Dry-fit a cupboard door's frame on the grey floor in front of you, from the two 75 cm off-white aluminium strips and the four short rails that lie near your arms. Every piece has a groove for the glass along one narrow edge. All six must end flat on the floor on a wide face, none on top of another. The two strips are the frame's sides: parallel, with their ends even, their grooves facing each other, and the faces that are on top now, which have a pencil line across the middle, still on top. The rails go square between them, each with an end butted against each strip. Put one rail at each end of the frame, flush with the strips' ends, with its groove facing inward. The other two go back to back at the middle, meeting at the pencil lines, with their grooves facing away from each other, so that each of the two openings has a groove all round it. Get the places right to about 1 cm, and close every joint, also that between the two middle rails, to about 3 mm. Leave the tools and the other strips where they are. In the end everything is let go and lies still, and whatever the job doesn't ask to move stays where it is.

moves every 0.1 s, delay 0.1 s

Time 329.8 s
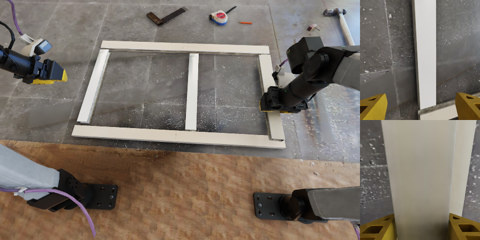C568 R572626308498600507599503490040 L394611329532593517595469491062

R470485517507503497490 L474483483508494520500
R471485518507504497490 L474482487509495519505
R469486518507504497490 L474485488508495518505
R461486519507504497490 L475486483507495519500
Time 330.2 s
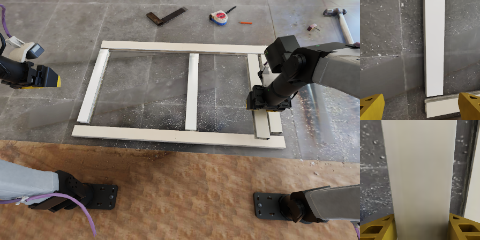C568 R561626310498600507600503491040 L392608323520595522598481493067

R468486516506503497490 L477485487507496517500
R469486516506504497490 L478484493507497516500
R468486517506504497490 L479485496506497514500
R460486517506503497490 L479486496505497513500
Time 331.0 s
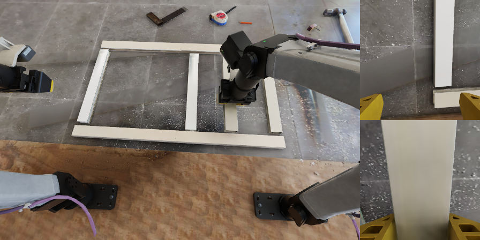C568 R537626316497599510600503492040 L389604318510596526599492493069

R469487508504502497490 L484492498503497509500
R470486508504503497490 L484492498503497509500
R470486507503503496490 L484492498503497509500
R462486510504503496490 L484492498503497509500
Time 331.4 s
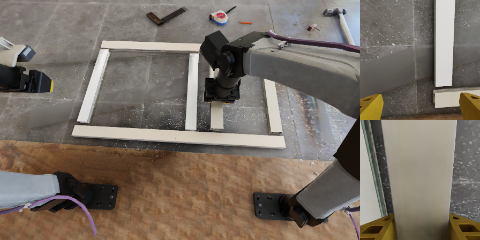C568 R526626318497599510600504493040 L389604318510596526599492493069

R469487506504502496490 L484492499504497509500
R471488504503502496490 L487493500504497508500
R471487506503503496490 L491495501503498505500
R463487509504502496490 L493498501502499504500
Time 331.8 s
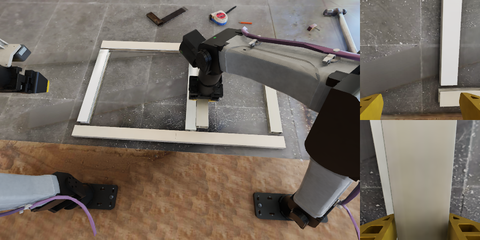C568 R513626321497599510600504494040 L387602317505596528600497495069

R471487505504502496490 L494499501501499503500
R471488502503502496490 L494499501501499503500
R472489503502502496490 L494499502501499503500
R468489506503502496490 L494499502501499503500
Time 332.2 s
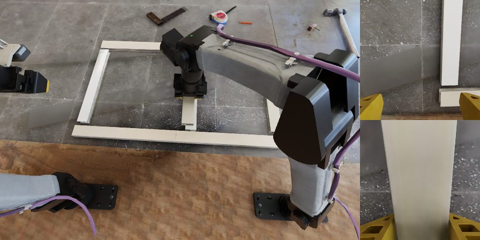C568 R502626323496599511600504495040 L387602317505596528600497494069

R475490502503502496490 L494499502501499503500
R484495498502502495490 L494499502501499503500
R492498497502502495490 L494499502501499503500
R493501500503502495490 L495499502502499503500
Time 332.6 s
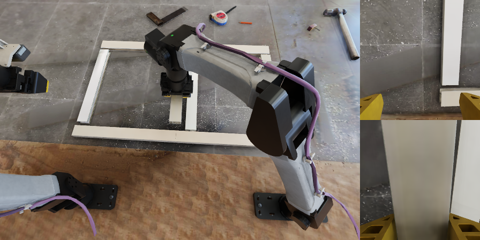C568 R493628324496599510600504495040 L386602317504596528600498495069

R493500500504502496490 L496499502
R492497501504501496490 L498499501
R494495501505501497490
R496494503505501497490
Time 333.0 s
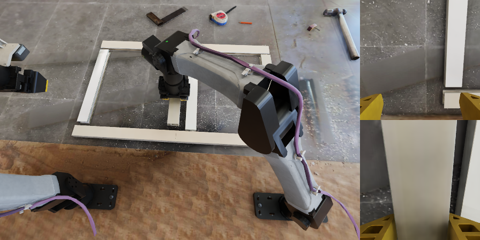C568 R491633324498600509600503495040 L385602317502596529600500495069

R499495502505501497490
R499498502505501497490
R499499502505501497490
R499499502505501497490
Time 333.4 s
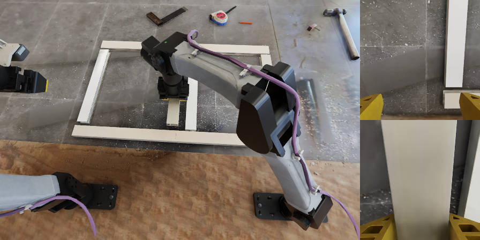C568 R491633324498600508600502495040 L385602317502596529600500495069

R499498502505501497490
R499497502505501497490
R499496502505501497490
R499496501505501497490
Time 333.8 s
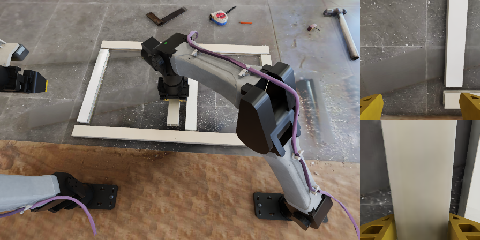C568 R491633324498600508600502495040 L385602317501596530600500495069

R499496501505501497490
R499496502505501497490
R499496502505501497490
R499495502505501497490
R499495502505501497490
R499495502505501497490
R499495502505501497490
R499495502505501497490
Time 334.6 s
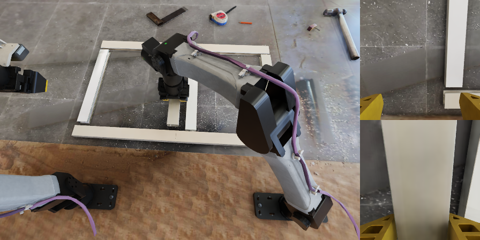C568 R491634324499600508600502495040 L385602317501596530600500495069

R499496501505501498490
R499496502504501499490
R499496502
R500494502
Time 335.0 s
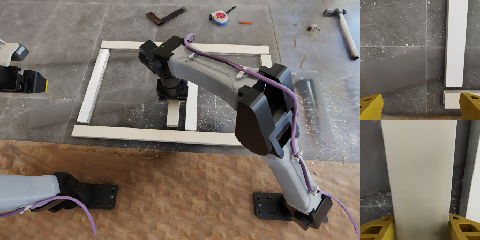C568 R491634324501599511600499494040 L385602317501596530600500495069

R500494502
R500494502
R500494502
R500495501
R500495501
R500495501
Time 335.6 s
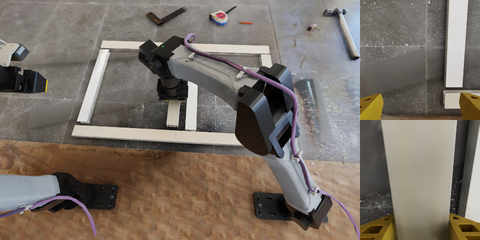C568 R491634324502599512600499494040 L385602317501596530600500495069

R500494501
R500494501
R499498501
R498502500
R498506500
R498508500
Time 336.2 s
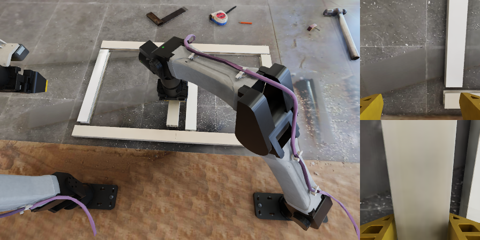C568 R491635324502599512600499494040 L385602317501596530600500495069

R497509500
R497509501
R498510500
R498511500
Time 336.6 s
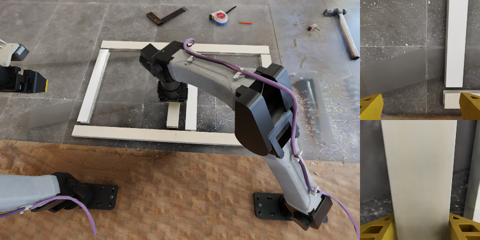C568 R491637324501599513600500494040 L385602317501596530600500495069

R499512500
R498511501
R499510500
R499508500
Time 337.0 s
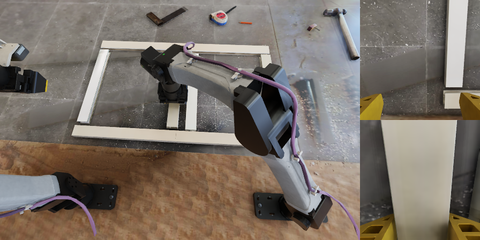C568 R490639324500599513600500494040 L385602317501596530600500495069

R500507499499500499514
R500506499499500499513
R500506499499500499511
R499506499
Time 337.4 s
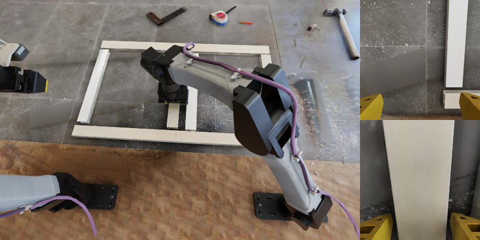C568 R490640325501599514600500493052 L385602317501596530600500495069

R499506498
R499505499
R498503499
R498503499
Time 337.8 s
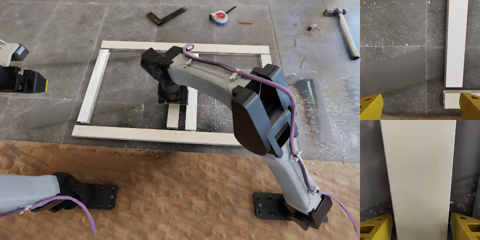C568 R490641325501599514600500493052 L385602317501596530600500495069

R498492499
R499481499
R499466500
R502455499
R516461501496500499489
R531474503493500498489
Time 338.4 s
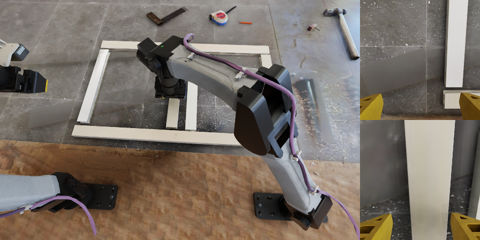C568 R488630327498599517600504493048 L385602317501596530600500495069

R543486505491499497482
R548486511490499499488
R549486511490499501482
R545484508490497502488
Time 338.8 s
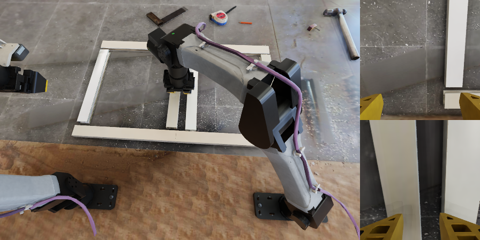C568 R500631333502599511600499490025 L385602317501596530600500495069

R541484505490496503484
R539481505491495504490
R534487503491496504487
R529494502492496504492
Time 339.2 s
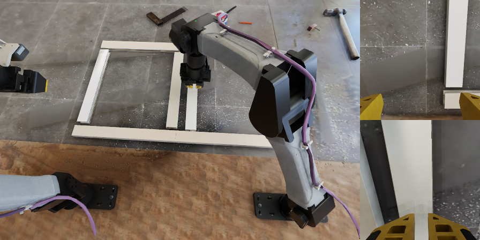C568 R513632338503600505600497491000 L385602317501596530600500495069

R517494497494496504500
R508501492494496504500
R502506491495497504500
R499507494497497505500
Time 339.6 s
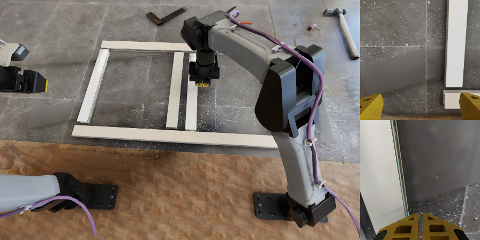C568 R518635338504600501600496492000 L385602317501596530600500495069

R498505497498498505500
R497503499499498505500
R497501500499498505500
R497503499499498505500
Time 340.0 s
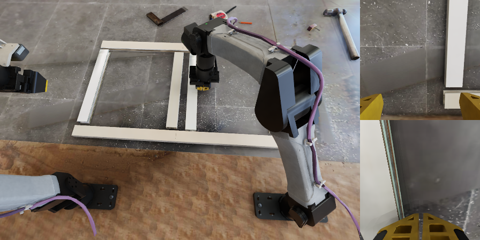C568 R518637338504600501600496493000 L385602317501596530600500495069

R498505498498499505500
R498503497498499505500
R498499497498499505500
R498497497498499505500
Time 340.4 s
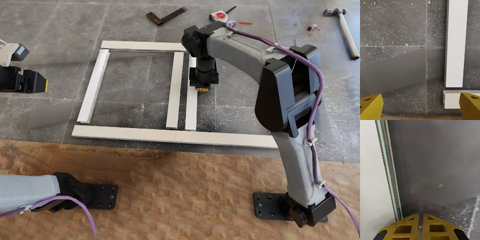C568 R518640338504600501600496493000 L385602317501596530600500495069

R498494498498499505500
R498491498498499505500
R498491498498499505500
R498491498498499505500
R498491498498499505500
R498491498498499505500
